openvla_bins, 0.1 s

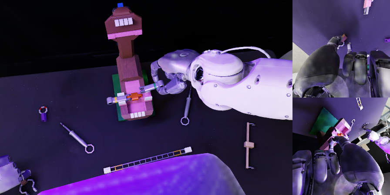R 32 -36 677, -34 45 83, 17 90 -41, 15, tips -45 -80 192, -43 -107 197, -27 -77 97, -7 -80 92, 12 -87 82. L -390 241 722, -19 23 95, 71 -63 30, 29, tips -48 73 189, -45 114 194, -27 81 96, -7 82 90, 12 88 79. Camera 798, 0 -42 -91

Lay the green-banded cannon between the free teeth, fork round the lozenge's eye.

128 129 129 128 128 128 0 128 128 128 128 128 128 128 128 128 128 128 128 128 128 128 128 128 128 128 128 128 85 128 128 128 128 128 128 128 128 128 128 128 128 128 128 128
